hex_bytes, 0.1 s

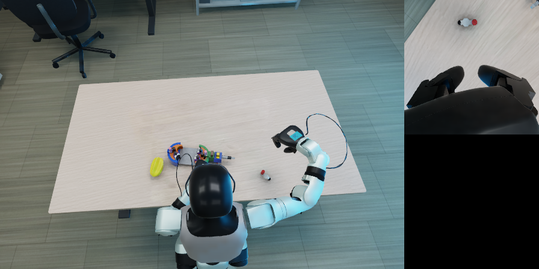R 316 884 408, 0 100 -1, -75 0 66, 20, tips -11 68 125, -10 95 123, -47 42 56. L -8 1047 339, -2 100 0, 65 1 76, 10, tips 9 72 124, 9 90 127, 46 40 54. Camera 1105, -2 88 47, 100 2 0

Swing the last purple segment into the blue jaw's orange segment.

800800800800800800B9680080080080080080080080080080080080080A7FF7FFFFF800800800800800800800800800
